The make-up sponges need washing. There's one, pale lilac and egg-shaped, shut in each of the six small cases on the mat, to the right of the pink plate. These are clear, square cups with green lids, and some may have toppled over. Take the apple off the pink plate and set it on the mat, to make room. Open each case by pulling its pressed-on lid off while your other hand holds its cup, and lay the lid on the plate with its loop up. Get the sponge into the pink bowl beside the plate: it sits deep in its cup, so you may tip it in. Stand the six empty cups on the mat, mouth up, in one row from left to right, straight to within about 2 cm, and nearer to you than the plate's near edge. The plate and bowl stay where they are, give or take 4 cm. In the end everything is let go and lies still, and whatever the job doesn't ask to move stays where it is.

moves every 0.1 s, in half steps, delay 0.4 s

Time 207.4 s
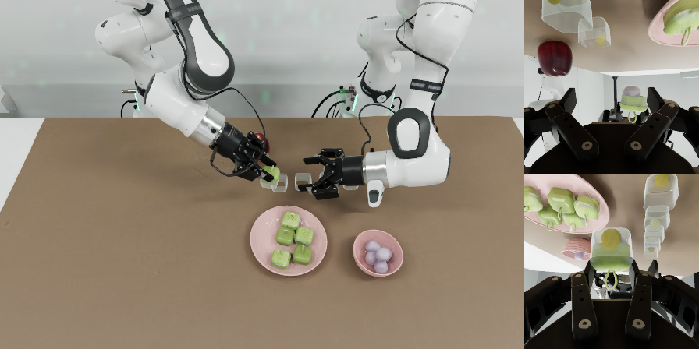C553 R510681387578559480518509598045e418581489 L524689392411540521476498403088e606591472

R534506501508504500490 L478506483504494502500
R526508501508504500490 L480506482504494502500
R524506501508504500490 L480506484504494502500
R522506501506504500490 L480506486506496502500
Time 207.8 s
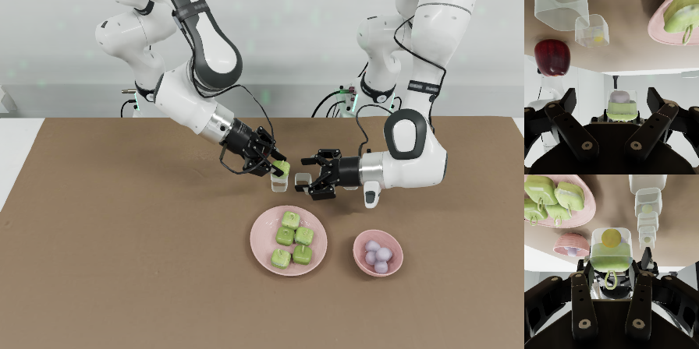C553 R516680390580557481520504598045e420582489 L523689391411540521476498403088e605591471

R522504499506504500490 L480506486506496502500
R522504501506504500490 L480508486506496502500
R518504500506504500490 L482508484506496502500
R512504502506504500490 L482506484504496502500
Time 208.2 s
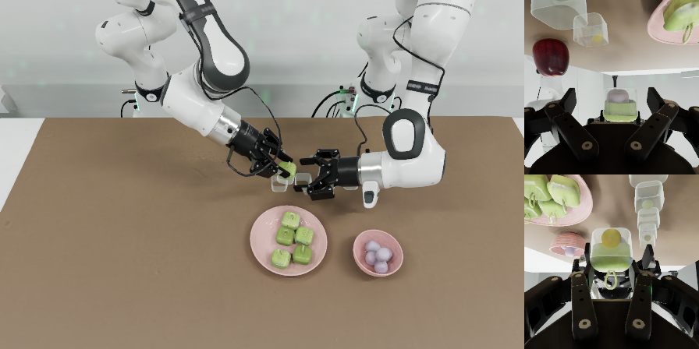C553 R520681389580557482520503598045e422583487 L522689391411540521476498403088e605591471

R508502504506504500490 L484506484504494502500
R504500504506504502490 L484506484504494502500
R502500506506504502490 L484506484504496502500
R502500506506502502490 L484506486504496502500
